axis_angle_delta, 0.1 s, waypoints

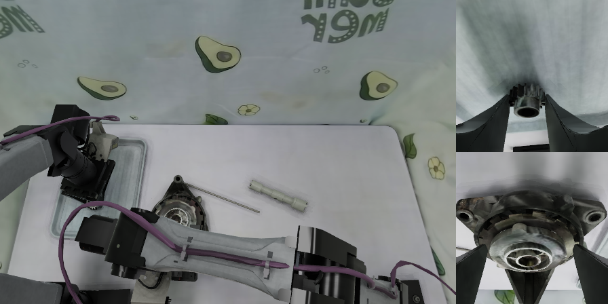R 138 111 66, 0 -2 -100, 8 100 -2, 87. L 233 310 21, -2 0 -100, -27 -96 1, 35. Camera 52 -5 728, 38 -1 -92, -3 -100 0

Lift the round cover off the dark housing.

right position: -0.1 -0.4 -0.7; rotation: 0.53 -0.50 -0.69 0.7
left position: 0.0 0.0 0.0; rotation: -0.06 -0.27 0.96 0.2; gripper: 2.2
